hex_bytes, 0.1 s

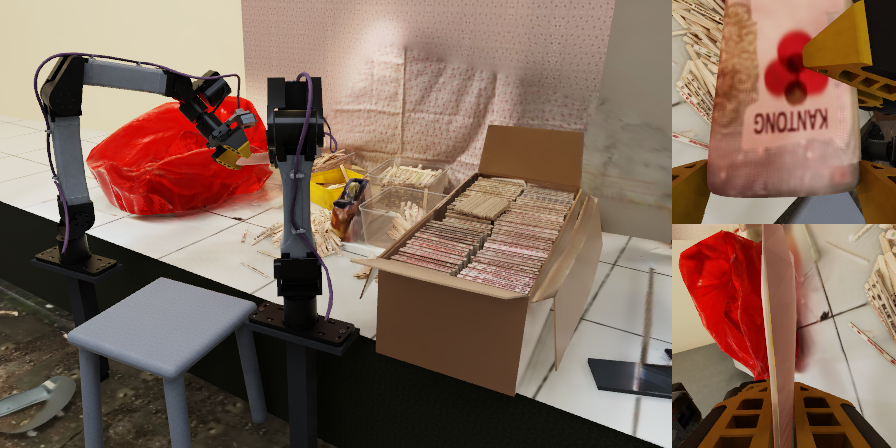R -151 387 1375, -38 51 77, 19 86 -48, 6. L -230 392 1364, 69 71 -18, 36 -54 -76, 86. Camera 614, 0 38 92, 100 0 0

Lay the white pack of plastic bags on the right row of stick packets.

800800800800800800FFF8028148077CF80C80A000
